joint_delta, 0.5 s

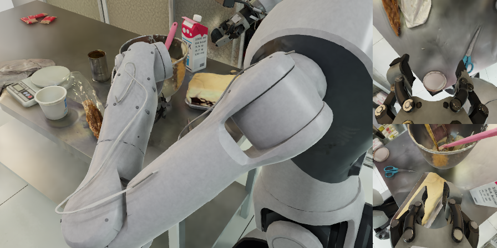R joints 51 14 -44 -123 -5 -30 41, 376 -255 202, 46 68 -57, 80 -60 -7, 31. L joints 42 -44 -43 -126 31 32 -84, 365 119 123, 30 -27 -91, -49 -87 9, 88. Camera -102 600 677, 43 -62 -65, -82 -57 0

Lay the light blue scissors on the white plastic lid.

R383682602449481476550501 L415460636515488549472501
